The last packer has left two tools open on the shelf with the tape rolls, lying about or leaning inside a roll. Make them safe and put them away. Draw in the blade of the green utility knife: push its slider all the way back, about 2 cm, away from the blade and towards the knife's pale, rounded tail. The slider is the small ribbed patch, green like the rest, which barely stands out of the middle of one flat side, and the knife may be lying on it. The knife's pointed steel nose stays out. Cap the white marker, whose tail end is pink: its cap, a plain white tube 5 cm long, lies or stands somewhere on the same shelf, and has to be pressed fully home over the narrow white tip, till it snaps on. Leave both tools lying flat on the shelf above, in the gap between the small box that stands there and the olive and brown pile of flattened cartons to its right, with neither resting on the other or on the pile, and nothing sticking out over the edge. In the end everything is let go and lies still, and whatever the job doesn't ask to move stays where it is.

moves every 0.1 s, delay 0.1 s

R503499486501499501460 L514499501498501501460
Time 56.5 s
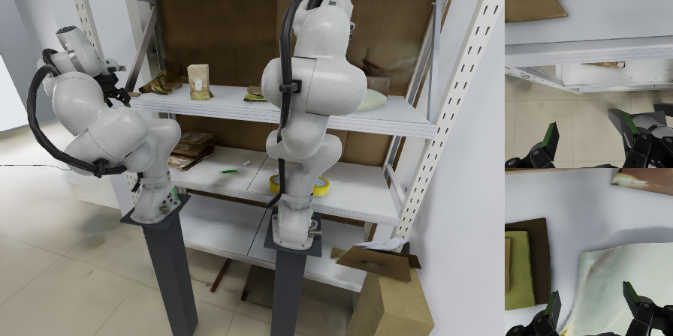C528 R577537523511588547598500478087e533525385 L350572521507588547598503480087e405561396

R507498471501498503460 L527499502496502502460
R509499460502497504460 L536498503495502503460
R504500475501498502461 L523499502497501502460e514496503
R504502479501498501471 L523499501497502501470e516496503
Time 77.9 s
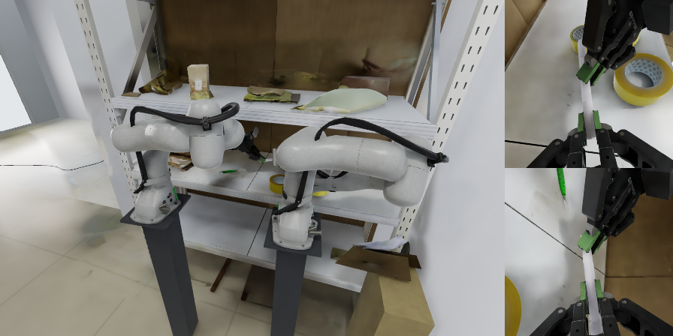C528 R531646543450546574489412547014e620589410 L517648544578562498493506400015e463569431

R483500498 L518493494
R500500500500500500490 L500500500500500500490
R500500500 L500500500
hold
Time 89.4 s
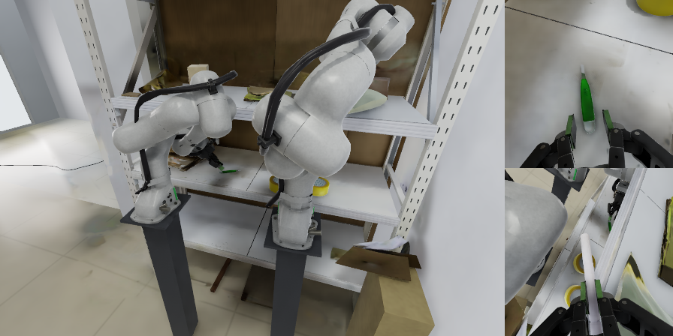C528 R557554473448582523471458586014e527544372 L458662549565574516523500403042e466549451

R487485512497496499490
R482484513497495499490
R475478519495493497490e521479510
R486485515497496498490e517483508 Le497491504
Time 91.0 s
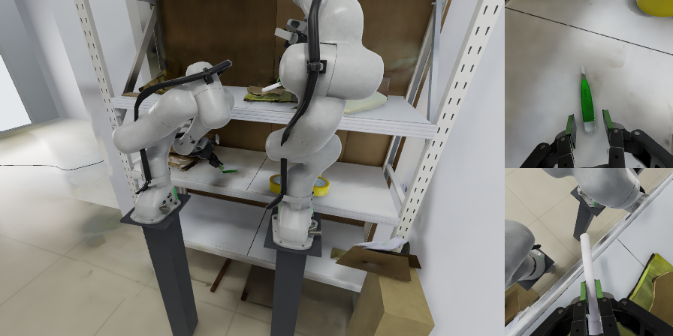C528 R524540500453587486441481578014e544516397 L458662549565574516523500403042e463542455

R486497519497497499490 Le495490505
R481497518498495499490
R472499527495493499490
R483500523496496500490
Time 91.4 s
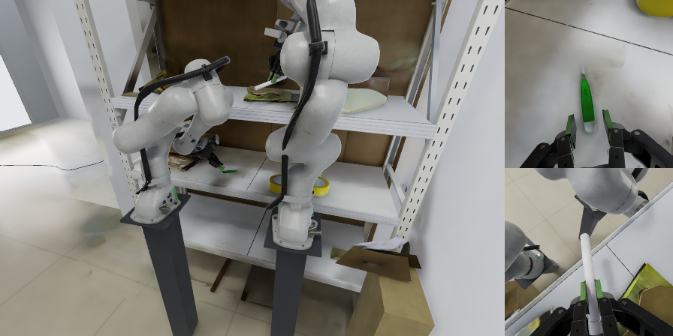C528 R516540507456587478435486574014e545510408 L458662549565574516523500403042e463541456

R485499519497496500490
R480498518498495500490 Le496492503
R472501526495493499490 Le495491504
R483502522496496499490
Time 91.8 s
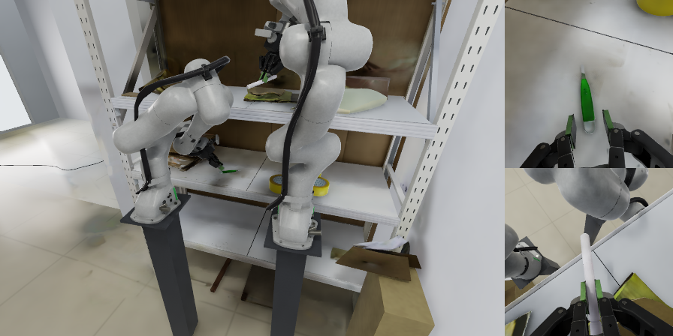C528 R507540515458586470429490570014e546505420 L458662549565574516523500403042e462540456

R485501519497496500490
R480499518498495500490
R472503526496494500490
R482504522496496500490 Le496492504
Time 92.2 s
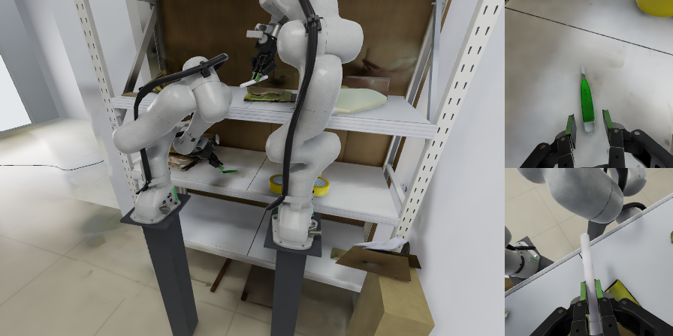C528 R499542523461584462424494565014e544503433 L458662549565574516523500403042e461538458

R485502518497497500490 Le495491505
R480501517497495500490
R471506526496494500490
R482506521497496500490
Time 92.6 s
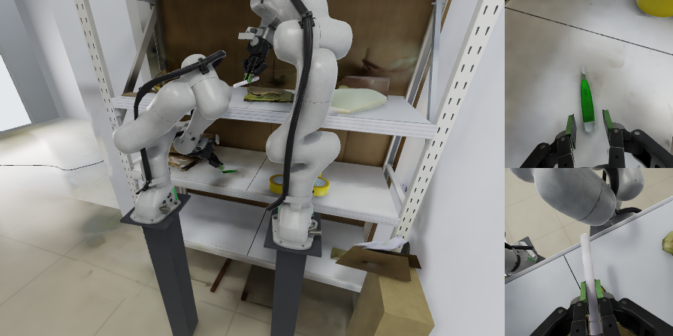C528 R490544531464582455420497559014e542502447 L458662549565574516523500403042e461537459

R485502518498497500490
R480501516498495500490 Le495492503
R471508525496494500490 Le494491504
R481509521496496500490
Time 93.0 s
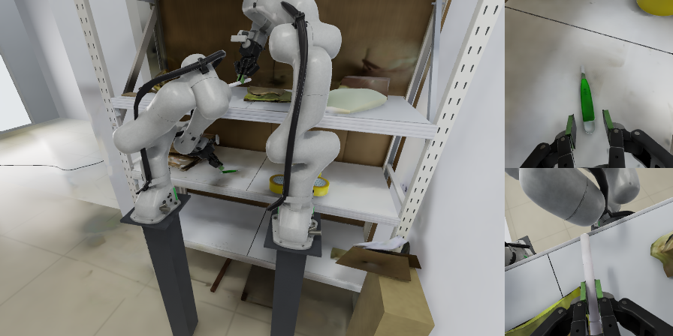C528 R482547538467580450416499554014e540504460 L458662549565574516523500403042e460536459

R484504517498497501490
R480502516498496501490
R473509522497495501490
R481510520497496500490 Le495493504
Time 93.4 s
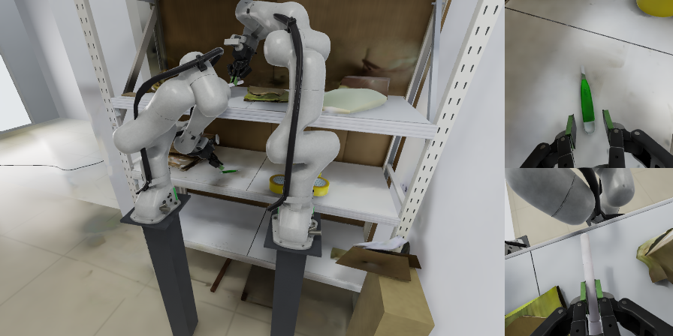C528 R473550545469577444412500548014e536509473 L458662549565574516523500403042e459534460

R487504514498497501490 Le494491505
R487501508
R485506510499498500490
R487508511499498500490
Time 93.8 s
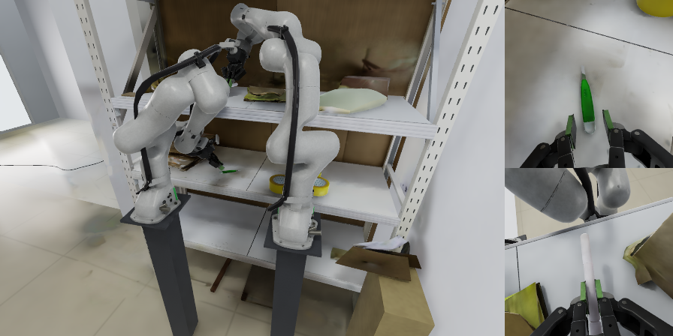C528 R468552549470575441411500545014e533514483 L458662549565574516523500403042e458533462

R491503509499498500490
R493502506 Le495493503
R493503505 Le494492504
R493504506500499500490
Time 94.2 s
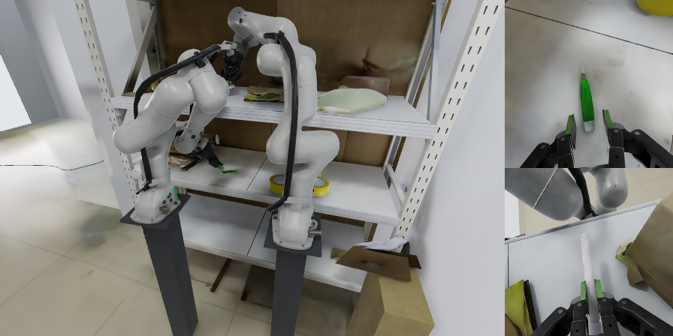C528 R465553551471575440410500543014e531518489 L458662549565574516523500403042e458532462

R493503506
R493503506499499500490
R496502504
R497501503
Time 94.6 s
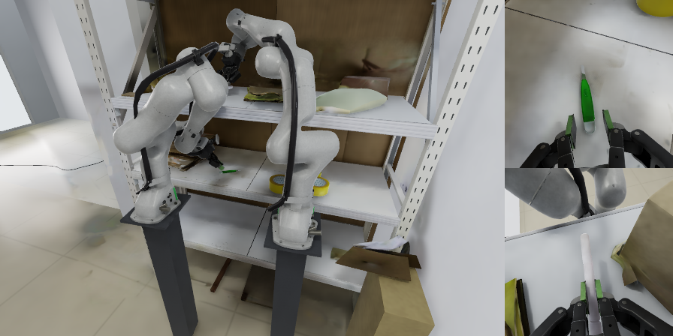C528 R463554553472574439409500542014e530520491 L458662549565574516523500403042e457531463

R498500501 Le496494503
R499500501 Le496494503
hold
R499501501
